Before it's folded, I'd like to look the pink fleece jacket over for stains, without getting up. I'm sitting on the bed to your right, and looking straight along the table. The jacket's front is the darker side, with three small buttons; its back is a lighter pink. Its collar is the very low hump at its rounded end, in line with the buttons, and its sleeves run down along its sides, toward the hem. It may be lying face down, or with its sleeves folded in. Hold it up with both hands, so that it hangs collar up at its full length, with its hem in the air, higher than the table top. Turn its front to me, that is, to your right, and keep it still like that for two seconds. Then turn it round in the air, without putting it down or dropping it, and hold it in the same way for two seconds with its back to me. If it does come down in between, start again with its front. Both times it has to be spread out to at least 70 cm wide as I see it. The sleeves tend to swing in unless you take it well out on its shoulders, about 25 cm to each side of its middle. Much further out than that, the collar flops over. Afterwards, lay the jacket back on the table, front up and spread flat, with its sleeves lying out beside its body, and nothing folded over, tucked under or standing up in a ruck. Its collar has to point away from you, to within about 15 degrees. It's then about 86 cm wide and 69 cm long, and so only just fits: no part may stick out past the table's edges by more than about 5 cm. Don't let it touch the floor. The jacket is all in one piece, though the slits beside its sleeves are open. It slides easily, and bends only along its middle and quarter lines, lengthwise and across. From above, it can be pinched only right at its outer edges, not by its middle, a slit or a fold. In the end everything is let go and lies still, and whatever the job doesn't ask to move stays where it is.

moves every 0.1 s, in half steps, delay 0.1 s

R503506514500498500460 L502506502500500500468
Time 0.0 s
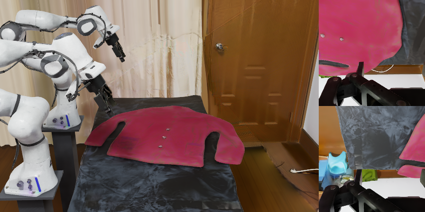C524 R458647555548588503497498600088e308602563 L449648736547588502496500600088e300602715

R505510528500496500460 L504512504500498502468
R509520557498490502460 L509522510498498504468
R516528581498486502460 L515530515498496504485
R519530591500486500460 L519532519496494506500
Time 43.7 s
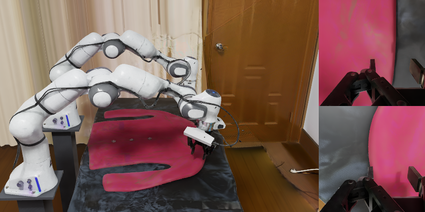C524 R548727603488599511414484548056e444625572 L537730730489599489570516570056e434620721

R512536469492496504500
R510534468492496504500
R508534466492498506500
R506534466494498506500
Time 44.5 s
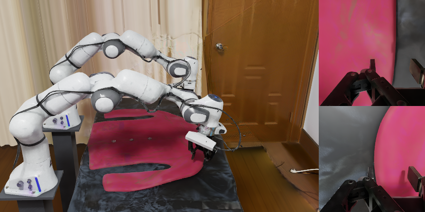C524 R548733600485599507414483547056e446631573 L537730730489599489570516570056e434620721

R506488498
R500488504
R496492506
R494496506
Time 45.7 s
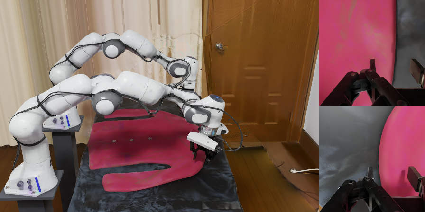C524 R550732599486599508413484547056e446633572 L537730730489599489570516570056e434620721

R496496498
R498496498
hold
hold
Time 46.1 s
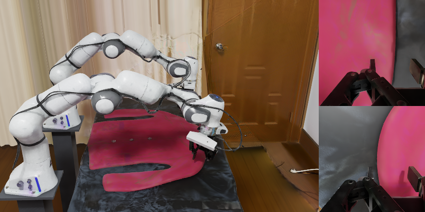C524 R549732599485599508413483547056e446632572 L537730730489599489570516570056e434620721

hold
R504502500
R504502502
R504502502
R506512500 L498510496
R506520500 L496518496
R508524498 L494524494
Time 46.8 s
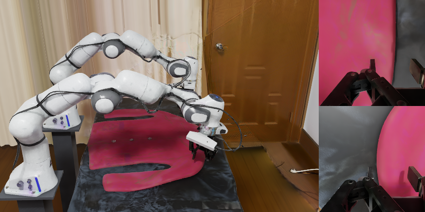C524 R549731599485599508413483547056e446631572 L537730730489599489570516570056e434620721

R508528498500498498500 L494526494
R510530497 L494528494
R512534499 L494526492
R512536499 L494526492500498500500
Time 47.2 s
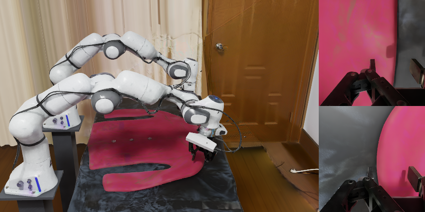C524 R549733599485599508413483547056e446632572 L537733730489599489569516570056e434621721

R512534499 L494522492
R514528499 L496516494
R514522497 L498510494
R514516497 L498506494
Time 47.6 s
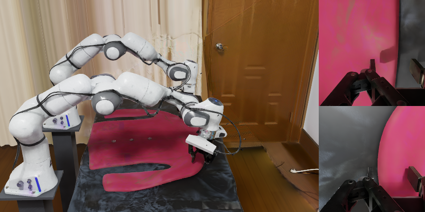C524 R548736599485599508413483547056e446633572 L537736730488599489569516570056e435623721

R514514497 L498504494
R514514497 L498504494
R514514499 L498504494
R514512499 L496502494
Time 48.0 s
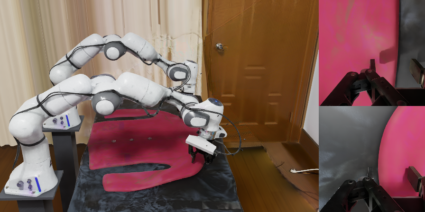C524 R548736599485599508413483547056e446633572 L537736729489599489569516571056e435623721

R512510499 L496502496
R510506500 L496500498
R508502500
R504500502 L498496502
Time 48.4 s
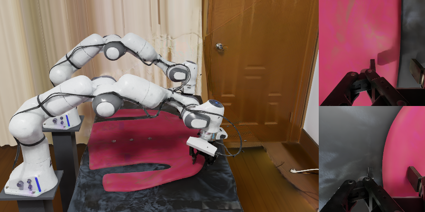C524 R550738598486599508413484547056e447635572 L537737729489599489569516570056e435623721

L498496502
R496498502 L498494502
R494498502 L498494502
R494498502 L498494502
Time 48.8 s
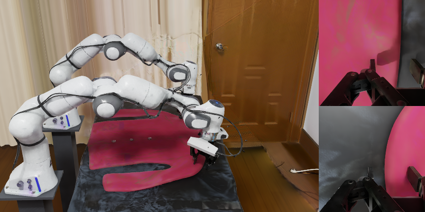C524 R551738598487599508413484547056e447636572 L537737729489599489569516571056e435623721

R494498500 L498494502
R494498500 L498496502
R494498500 L498496502
R494498500 L498496500
R494498500
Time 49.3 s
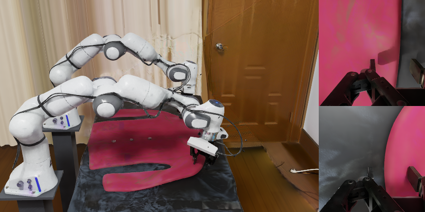C524 R551738599487599508413485546056e447636572 L537737729489599489569516571056e435622721

R496498500
R496498500
R496498500
hold
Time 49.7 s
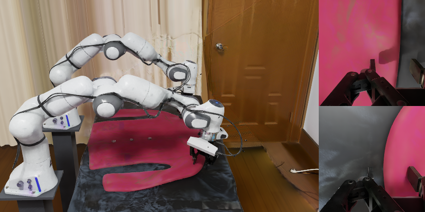C524 R550738599486599508413484546056e447636572 L537736729489599489569516571056e435622721

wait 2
R498502500 L500504500
R498510500 L498512500
R498516500 L498514500
R496522500 L500516500
R496528502 L502516500
R498532502 L506516500
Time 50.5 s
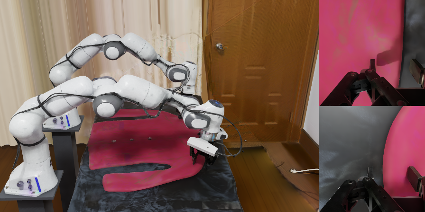C524 R550738598486599507413484546056e447636572 L535737729488599488568517571056e435622721

R500534502 L506518498
R500536504 L508520498
R500538504500500498460 L508522498500500498460
R500542504500500498460 L510522499500500498460
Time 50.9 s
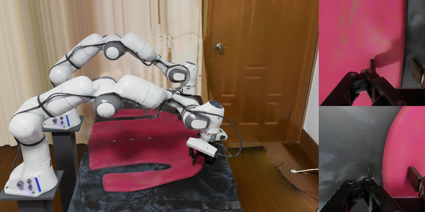C524 R549739598485599507413483546056e447636572 L535738728488599489568517571056e435622721

R500542504500500498460 L510520500500500496460
R508544498500502496460 L512520503500500496461
R500552500502502498474 L504528496500502500478
R494552508502500500484 L500530492498502502484
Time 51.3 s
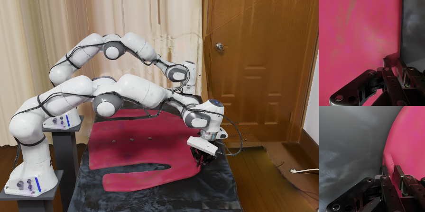C524 R550738598486599506413485546013e447636573 L536737730490599489568515572012e434622721

R492550510502500500490 L499528488498502502492
R494548510502502500490 L501526488498502502492
R494548510502502500490 L501526488498502502492
R494548510 L501526488
R494548510 L501526488
R494548510 L501526488
R494548510 L501526488
R494548510 L501526488
R494550510 L501530488
R494552510 L499534486
R492556510 L499540486
R500500500500500500490 L500500500500500500492
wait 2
